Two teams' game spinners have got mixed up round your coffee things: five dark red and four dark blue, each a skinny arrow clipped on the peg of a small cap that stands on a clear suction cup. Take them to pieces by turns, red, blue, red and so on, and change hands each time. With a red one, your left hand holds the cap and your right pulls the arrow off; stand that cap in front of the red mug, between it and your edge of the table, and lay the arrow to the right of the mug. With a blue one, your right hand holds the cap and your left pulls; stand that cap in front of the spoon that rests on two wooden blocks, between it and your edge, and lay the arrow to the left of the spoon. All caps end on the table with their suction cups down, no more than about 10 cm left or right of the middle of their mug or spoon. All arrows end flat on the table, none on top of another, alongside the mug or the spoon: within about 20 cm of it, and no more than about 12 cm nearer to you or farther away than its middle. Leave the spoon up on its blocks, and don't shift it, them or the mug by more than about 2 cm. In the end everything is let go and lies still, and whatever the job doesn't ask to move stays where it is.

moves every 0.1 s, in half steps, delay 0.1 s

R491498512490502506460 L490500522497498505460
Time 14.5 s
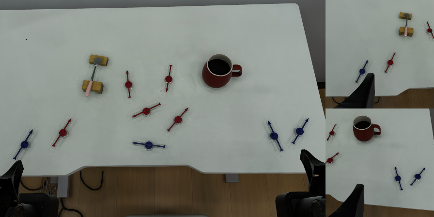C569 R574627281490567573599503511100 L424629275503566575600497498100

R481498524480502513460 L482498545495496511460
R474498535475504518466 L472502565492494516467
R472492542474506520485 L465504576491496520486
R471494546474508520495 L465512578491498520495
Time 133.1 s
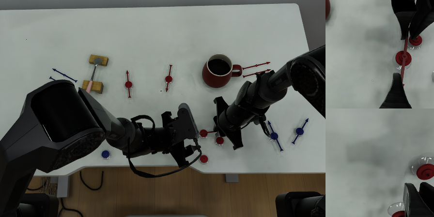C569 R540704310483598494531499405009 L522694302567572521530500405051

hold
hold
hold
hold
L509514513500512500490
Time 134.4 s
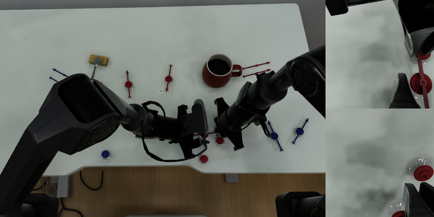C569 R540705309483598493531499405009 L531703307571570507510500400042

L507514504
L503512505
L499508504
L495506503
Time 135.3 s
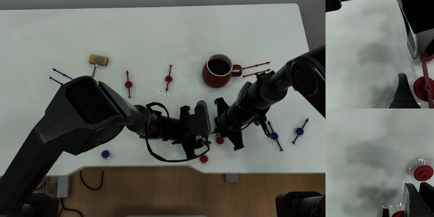C569 R540705309483598493531499405009 L532705307570571507510500400035

L499500502500498500484
L500500500500500500490
R499494502 L500500500500500500489
R499488502 L500500500500500500489
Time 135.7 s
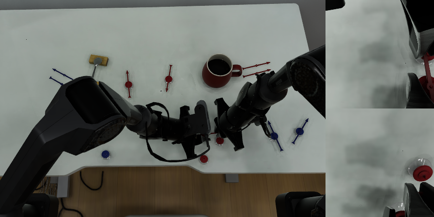C569 R540705309483598493531499405009 L532705307570571507510500401023

R500486500
R499482502
R498478501
R498476501 L496502499
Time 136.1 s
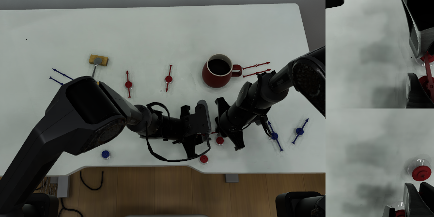C569 R541703310484598494531499405009 L532704307571570508510500401023

R496480501 L496502499
R499488498
R497492495
R497494495
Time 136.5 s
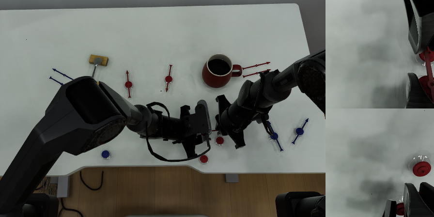C569 R541701310484599495530500405009 L532705307570571508510500401023

R497494495
R497494495
R499496496
hold
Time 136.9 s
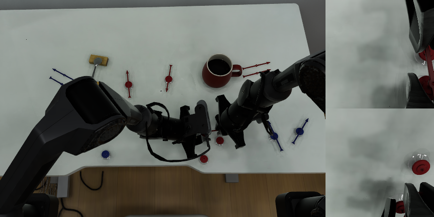C569 R540701310483598494530499405009 L532705307570571507510500401023

hold
hold
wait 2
R526496513 L500510500
R554490525501498498492 L500522500
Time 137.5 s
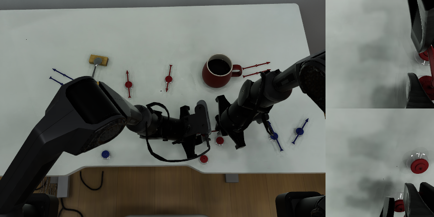C569 R541700310483598494530499405009 L532705307570571507510500401023

R565488530 L499528502
R566492540501496496492 L503522503
R565498550501496496492 L509512506
R561500560503496497492 L512506509503500495490
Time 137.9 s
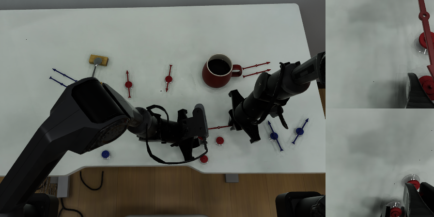C569 R552699315485599493532498405009 L530710306568573506511499401023

R558506569503494497492 L514500510503500495516
R556512569501494496492 L512496509503500495516
R554512568501494496492 L512494509503500495510
R554512568 L506480508503498495500
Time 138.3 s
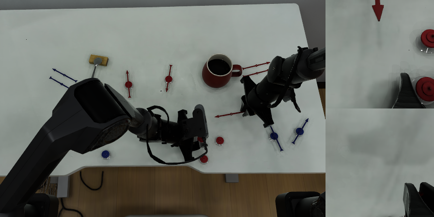C569 R560700324486599494535499406009 L530711306568573507511499401037

R556512569501496496492 L500468506503498495500
R556512569501494496492 L495458505
R556512569501494496492 L482448504499488502500
R554512568501494496492 L470446504497476510500
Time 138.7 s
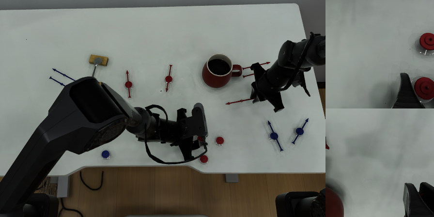C569 R569701335488599494536499407009 L529707307569572508512500401037

R554512568501494496492 L455458507493468517514
R557512567501492496492 L445472506491466520514
R557512567501492496492 L439482504488464522507
R557512567501492496492 L434486505488462522500
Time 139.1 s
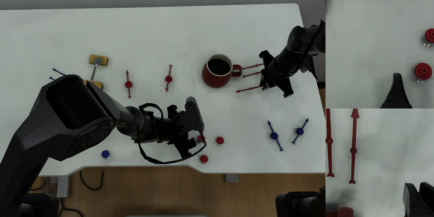C569 R578703346490599494539498408009 L522700308560578517528499404051

R550524561501492496492 L437488504487462519500
R544534553503492497492 L437488504485464519500
R528540534 L437488502485464517500
R516540519 L437488504483464516500
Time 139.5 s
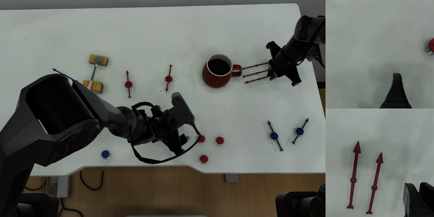C569 R586707355492600494541498409009 L512699309547585522548496412051

R507534512 L436488506482462514500
R505528512 L438488506480462513500
R504516516504500499514 L439490504480462511500
R504508516504500499513 L439490503480460511500
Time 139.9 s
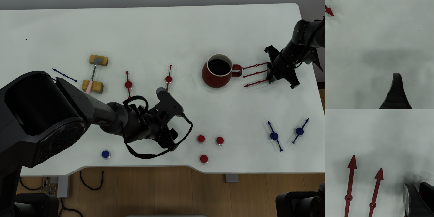C569 R586712355492599492542496409010 L503697310536591522565493424051

R506504516504500499509 L440490501480460511500
R504502516 L442488501480460511500
R508480510509498498500 L442488501480460511500
R511456507513494497500 L442490501482460512500
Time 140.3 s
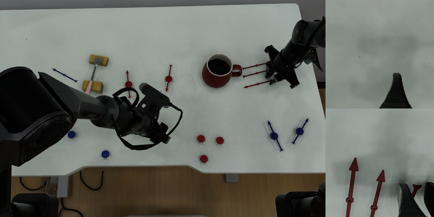C569 R586712355492599492542496410020 L494695312526595519581490442051

R516448496518480494500 L442490499481462509500
R520450489521468491500 L444490500481462508500
R526462472521458489531 L446488500481464508500
R532472457520456487531 L449488499480462505500
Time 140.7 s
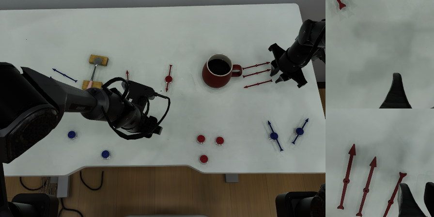C569 R588705353495600499552502415027 L486694313518597515592489462051

R540480444520454487518 L451488497478460505500
R544484441520454487500 L453490498479460503500
R545484439520454487500 L455488498479460501500
R545482439521456485500 L457488499480460499500
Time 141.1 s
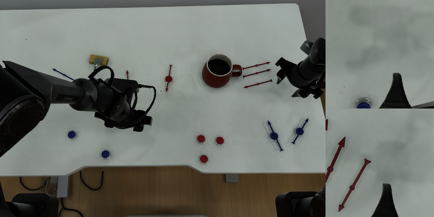C569 R595702342500600507571505430051 L478693313513599508598488484051

R537482437521456485500 L459486499480460499500
R531482436520454487500 L461488498478462498500
R514482440520452487500 L463488499478462496500
R500484446518452486500 L465486501479462494500
